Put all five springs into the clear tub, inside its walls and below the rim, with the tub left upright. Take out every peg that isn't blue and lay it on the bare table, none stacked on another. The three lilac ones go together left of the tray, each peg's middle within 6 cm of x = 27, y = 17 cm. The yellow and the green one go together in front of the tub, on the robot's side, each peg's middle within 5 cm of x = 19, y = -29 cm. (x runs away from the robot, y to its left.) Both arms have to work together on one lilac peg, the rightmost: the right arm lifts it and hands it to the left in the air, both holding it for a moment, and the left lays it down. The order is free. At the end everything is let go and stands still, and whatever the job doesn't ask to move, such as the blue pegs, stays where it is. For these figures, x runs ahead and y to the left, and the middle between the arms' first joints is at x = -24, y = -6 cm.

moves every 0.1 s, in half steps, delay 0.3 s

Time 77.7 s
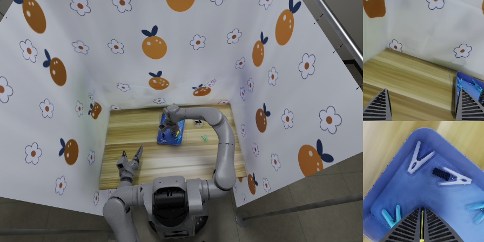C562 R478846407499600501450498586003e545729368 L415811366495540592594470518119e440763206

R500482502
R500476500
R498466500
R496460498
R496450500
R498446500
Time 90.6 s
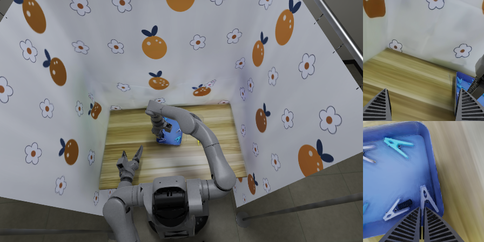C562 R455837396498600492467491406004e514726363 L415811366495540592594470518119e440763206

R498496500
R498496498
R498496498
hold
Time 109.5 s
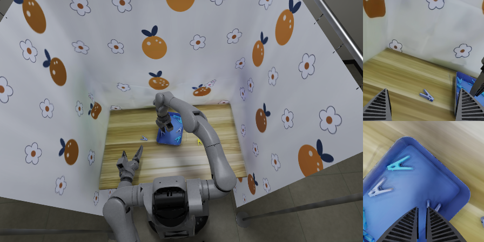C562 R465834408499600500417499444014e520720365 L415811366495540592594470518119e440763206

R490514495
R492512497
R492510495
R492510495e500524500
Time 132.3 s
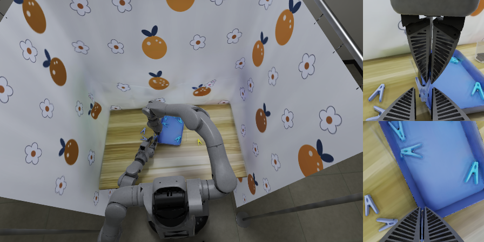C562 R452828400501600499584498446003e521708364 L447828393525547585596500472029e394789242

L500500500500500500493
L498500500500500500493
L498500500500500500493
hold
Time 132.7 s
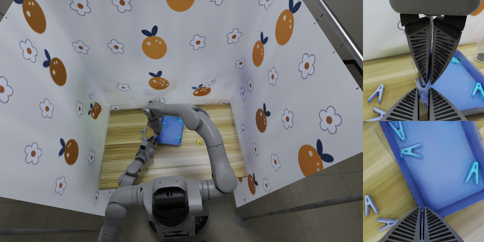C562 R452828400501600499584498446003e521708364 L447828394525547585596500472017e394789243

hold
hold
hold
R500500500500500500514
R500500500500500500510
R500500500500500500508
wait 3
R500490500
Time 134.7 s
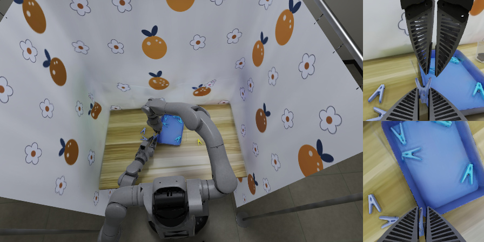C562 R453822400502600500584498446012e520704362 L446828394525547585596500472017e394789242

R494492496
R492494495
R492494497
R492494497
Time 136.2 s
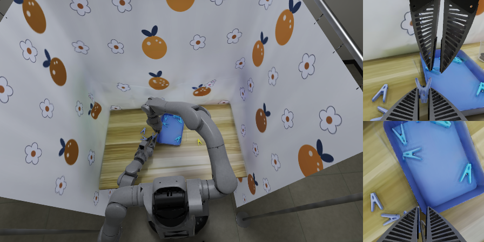C562 R453820400502600499584498446014e521702362 L443828394523547585596501474017e394789242

R524486506502500500510 L435512512500492500490
R528484506502500500509 L433516512500492500490
R527484508500500500506e511466489 L435516514500492498490
R533480509500500500512e513462487 L437522515500492498490
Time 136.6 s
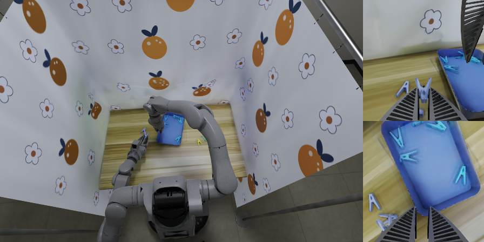C562 R456817399501600499585498447023e524698362 L429830397518547586598501479017e393788241

R531472509502500500511 L436528517500492498490
R530478507502500500506 L449524514500492498490
R518490506 L467534509
R508498505 L477546508
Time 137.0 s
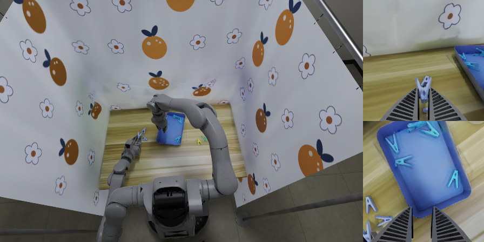C562 R462814400501600499585498447036e527693360 L415835399513547587599501484017e393787240

R503500506 L486542505
R503500506e491488493 L494528503
R506500504e491488493 L498512504502498500514
R502498504 L498502504502498500512
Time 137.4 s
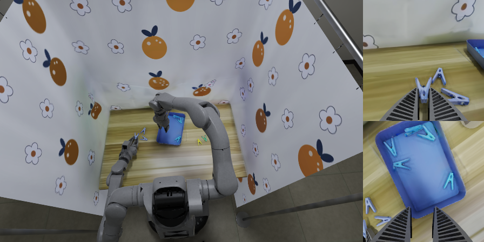C562 R464811400501600499585498447038e529690359 L409843401512547587599500487017e393788241

L498500502500498500510
hold
hold
hold
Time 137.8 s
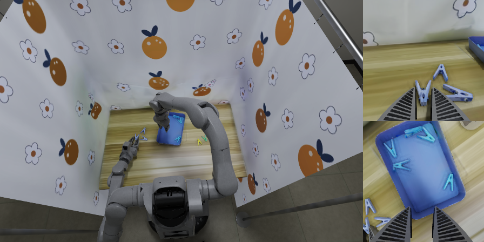C562 R465811401501600499585498447038e528689359 L409845401511547588599500488026e393788242

L499488494
L497478486
L496462474
L499456466
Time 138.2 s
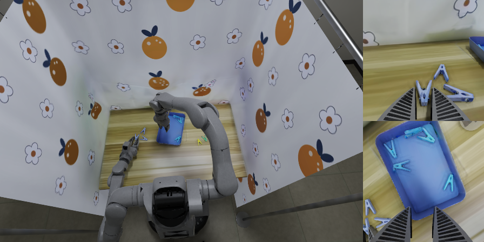C562 R465811401501600499585499447038e528689359 L408845401511547588599500488027e394788241

L502470474
L504478476
L502476478
Re490492495 L504476480
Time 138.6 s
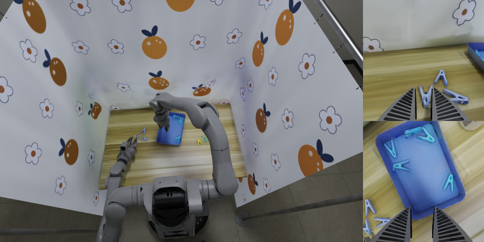C562 R465811401501600499585499447038e528689358 L407837397510546588599501488027e393785237

Re491492493 L504482482
L503486484
L503488488
L503490490
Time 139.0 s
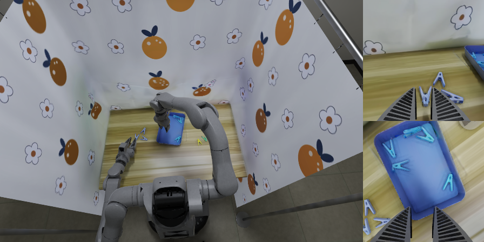C562 R465812401501600499585498447038e528688358 L407832394510546588599501488027e394783233

L503492490
L503494490
L503492492
L503492492
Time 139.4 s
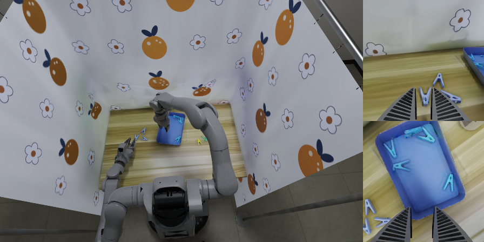C562 R465811401501600499585498447038e527688358 L407830392510546588599501488027e394782232

L504496494
L504500496
L504502496
L504500496
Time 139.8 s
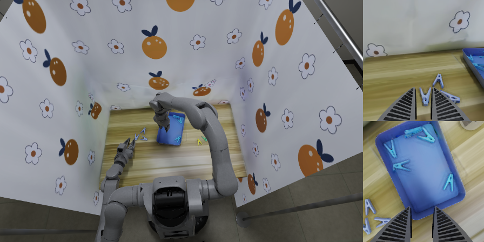C562 R465811401501600499585498447038e527688358 L406828391510547588599501488027e394781230

L504500498
hold
hold
hold
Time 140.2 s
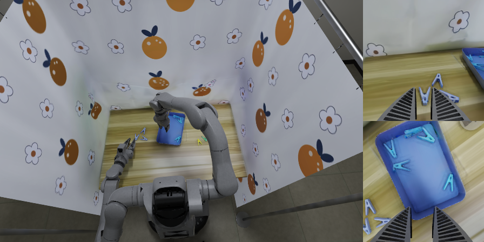C562 R465811401501600499585499447038e527688358 L407828390510547588599500488027e394781230

hold
hold
hold
hold
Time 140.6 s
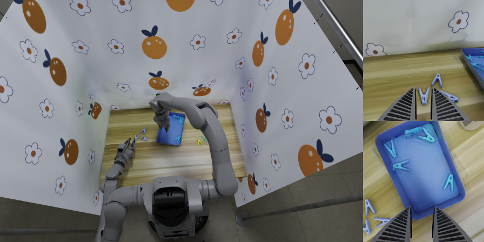C562 R465811401501600499585499447038e527688358 L407828390510547588599500488027e394781230

hold
hold
hold
hold
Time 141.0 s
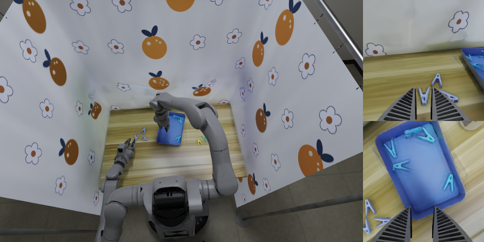C562 R465811401501600499585499447038e527688358 L407828390510547588599500488027e394781230

hold
hold
hold
hold
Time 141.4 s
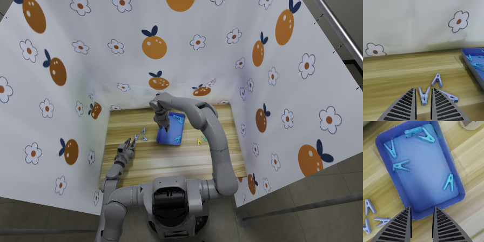C562 R465811401501600499585499447038e527688358 L407828390510547588599500488027e394781230

done
